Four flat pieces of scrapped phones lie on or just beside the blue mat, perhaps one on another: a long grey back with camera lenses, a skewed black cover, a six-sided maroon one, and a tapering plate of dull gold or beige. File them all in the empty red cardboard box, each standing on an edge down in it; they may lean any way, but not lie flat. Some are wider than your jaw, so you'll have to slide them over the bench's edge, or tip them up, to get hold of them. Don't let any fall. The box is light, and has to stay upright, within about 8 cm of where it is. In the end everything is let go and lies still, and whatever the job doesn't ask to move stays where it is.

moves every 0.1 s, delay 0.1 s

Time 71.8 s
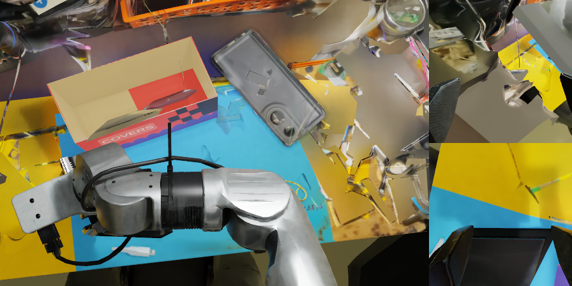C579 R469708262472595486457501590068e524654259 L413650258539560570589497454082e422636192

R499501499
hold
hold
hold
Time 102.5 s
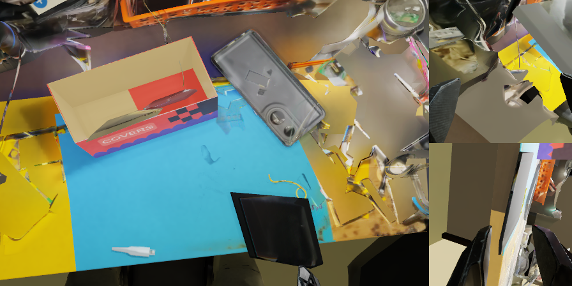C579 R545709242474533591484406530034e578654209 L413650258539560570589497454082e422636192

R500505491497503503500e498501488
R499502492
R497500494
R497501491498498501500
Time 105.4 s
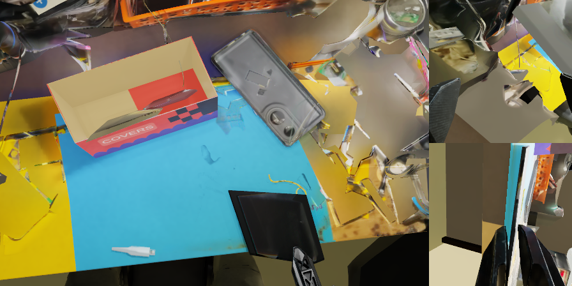C579 R544709250474531591490405529008e578654211 L413650258539560570589497454082e422636192

R501468500
R501468498
R499478498
R496486502
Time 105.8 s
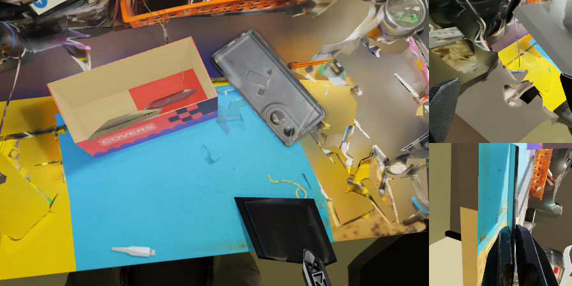C579 R546701249476537590487407534003e581646211 L413650258539560570589497454082e422636192

R496494502503499502500
R498496502
R498496502
R498497502
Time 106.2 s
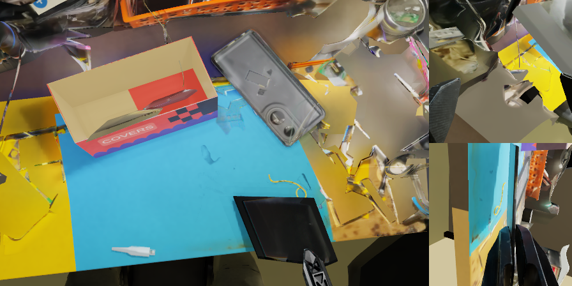C579 R545699249476536590487407534003e581645211 L413650258539560570589497454082e422636192

R498497502
R499498501
R499499501
hold
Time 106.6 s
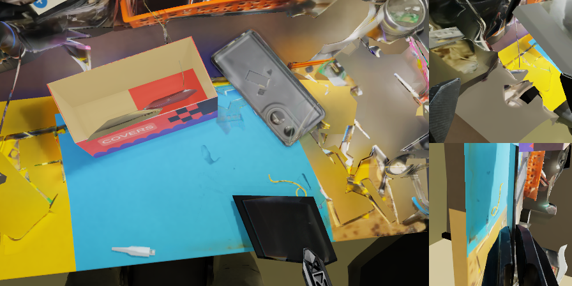C579 R545698249475534591488406532003e581645212 L413650258539560570589497454082e422636192

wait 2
R497491509504494503498
R493482518507488506498
R490476523509483508498
R488475524509482509498
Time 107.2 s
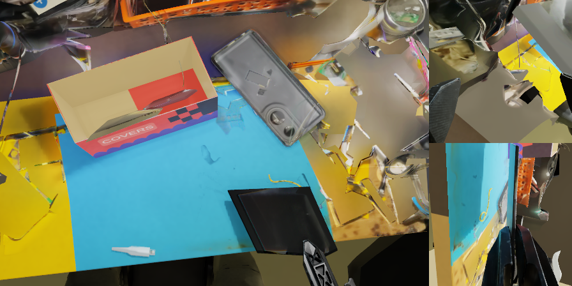C579 R544694253466529589488404526003e582641214 L413650258539560570589497454082e422636192

R487473526508481509498
R485472527507481509498
R480471530503480508498
R476471533501479507498
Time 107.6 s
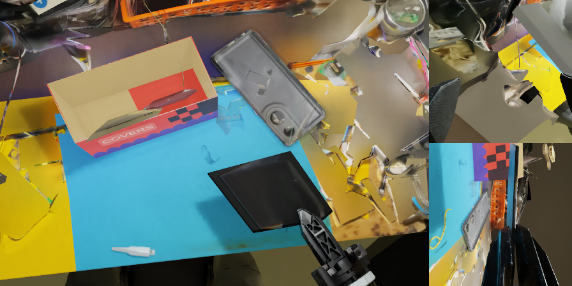C579 R539684262443515581494401514003e582635220 L413650258539560570589497454082e422636192

R480478526499485504498
R486486518497491502498
R491490514496496500498
R492489516497497500498
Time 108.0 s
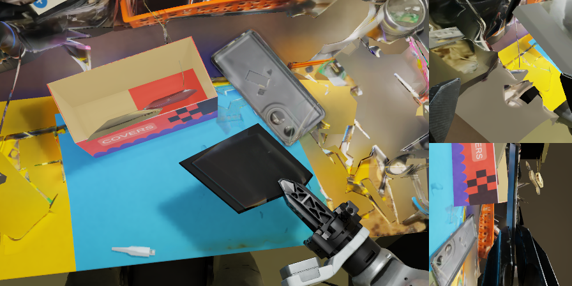C579 R532678269428513568496401515003e582631223 L413650258539560570589497454082e422636192

R492489516498497500498
R491488516498496501498
R492488516498496500498
R494489514
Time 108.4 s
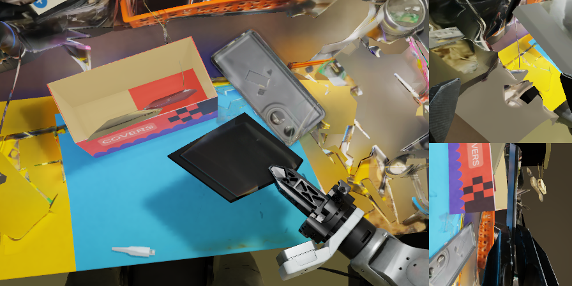C579 R529676273424517563495402520003e581630225 L413650258539560570589497454082e422636192

R492489514498498500498
R491489515497499500498
R488487516496498500498
R488487516496498500498
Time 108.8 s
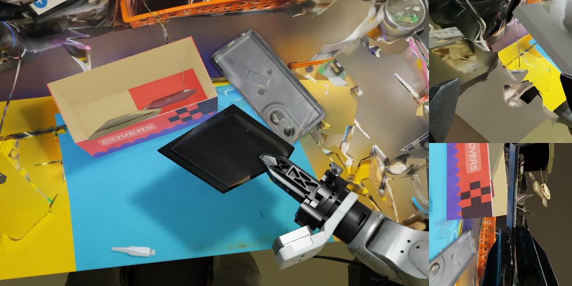C579 R526674276422521559493403525003e581629226 L413650258539560570589497454082e422636192

R487486516496498500498
R488487517496498499498
R492488514
R492488513497500500498
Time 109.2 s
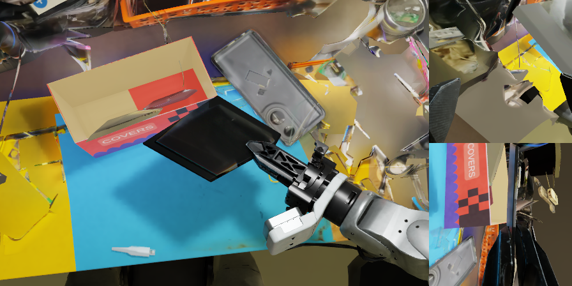C579 R521673279420527554489406532003e581629228 L413650258539560570589497454082e422636192

R490488514496500499498
R486486516495499499498
R485486515494499499498
R486486515495500499498
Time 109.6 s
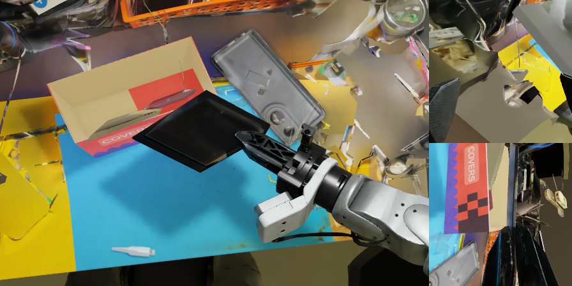C579 R518672281420534549486409539003e580630231 L413650258539560570589497454082e422636192

R487486516494501498498
R486486515493500498498
R485486514493500498498e496507511
R486486514493501498498e496507511
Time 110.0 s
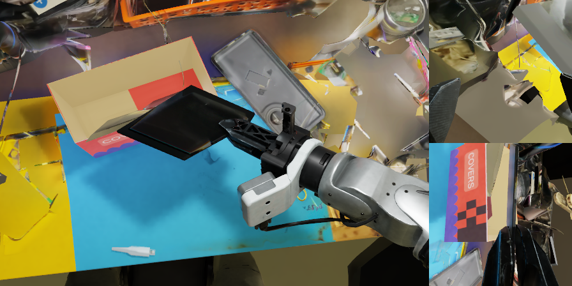C579 R513671284421543543481415549003e579631234 L413650258539560570589497454082e422636192

R490485514497502499498
R490484513497501499498
R489485512497500499498
R489485512496500499498
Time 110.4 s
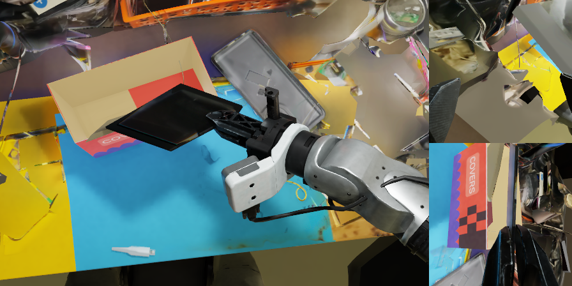C579 R509671286423550539477421557003e578633238 L413650258539560570589497454082e422636192

R491486512496501499498
R491485511497502499498
R491485511498502500498
R492486510499501500498
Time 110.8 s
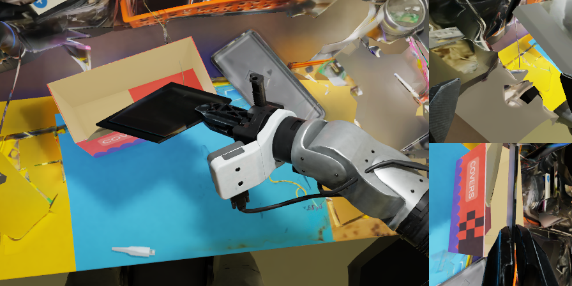C579 R507671288425556534473427563003e576634241 L413650258539560570589497454082e422636192

R492485509499501501498
R494485510499501501498
R493485509499501501498
R492485509499501501498
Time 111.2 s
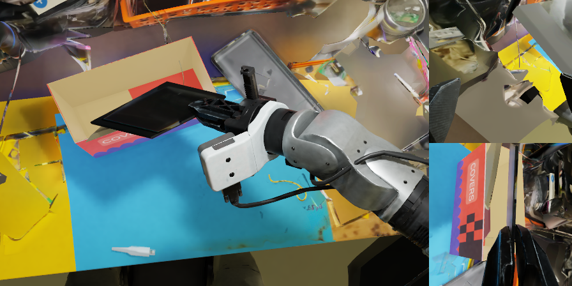C579 R505671289426560531472431566003e574634244 L413650258539560570589497454082e422636192

R492485509499501501498
R493485509499501501498
R493485509499501501498
R493486509499501501498
